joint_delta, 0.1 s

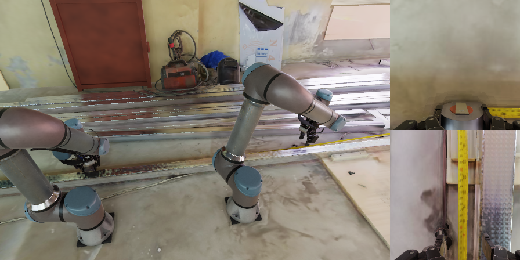R joints 20 -73 107 -121 -89 -159, 318 -784 91, 0 6 -100, -100 -1 -1, 56. L joints 80 -95 144 -140 -90 170, 334 409 28, -1 0 -100, 2 -100 0, 55. Camera -620 -10 1003, 77 -12 -62, -15 -99 0

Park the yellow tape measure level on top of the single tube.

R500500500500500500499 L501508494498500501495
